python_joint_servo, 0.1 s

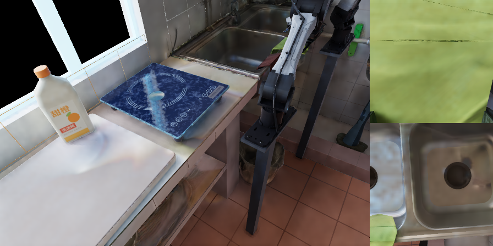R joints -14 77 99 -85 -7 -12, 271 -358 314, 47 1 -88, 0 -100 -1, 98. L joints -82 146 132 -75 -9 -81, 97 -177 28, 15 0 -99, 0 -100 -1, 65. Camera -201 847 542, 54 -50 -68, -75 -66 -12
right.servo_j([-0.242, 1.347, 1.725, -1.482, -0.120, -0.211])
right.gripper.move(0.098)
left.servo_j([-1.428, 2.555, 2.308, -1.304, -0.153, -1.422])
left.gripper.move(0.065)

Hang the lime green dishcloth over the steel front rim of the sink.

left.servo_j([-1.428, 2.566, 2.283, -1.281, -0.138, -1.439])
left.gripper.move(0.025)
